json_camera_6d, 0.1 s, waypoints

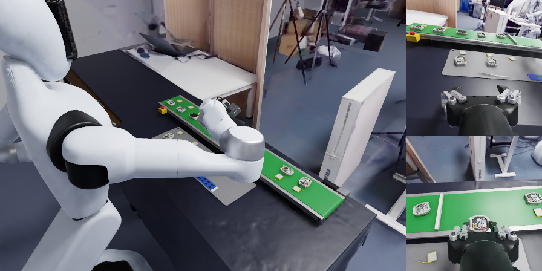R 163 57 1213, 45 47 75, 58 48 -65, 48. L -258 63 1325, 73 18 66, 59 32 -74, 90. Camera 854, 1 -82 -58
{"right": {"position": [0.163, 0.057, 1.213], "rotation": [0.672, -0.738, 0.059, 0.584, 0.480, -0.655], "gripper": 0.048}, "left": {"position": [-0.258, 0.063, 1.325], "rotation": [0.341, -0.931, -0.127, 0.589, 0.317, -0.743], "gripper": 0.090}}

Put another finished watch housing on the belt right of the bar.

{"right": {"position": [0.264, 0.080, 1.199], "rotation": [0.677, -0.735, 0.046, 0.568, 0.481, -0.668], "gripper": 0.033}, "left": {"position": [-0.258, 0.063, 1.325], "rotation": [0.341, -0.931, -0.127, 0.589, 0.317, -0.743], "gripper": 0.090}}
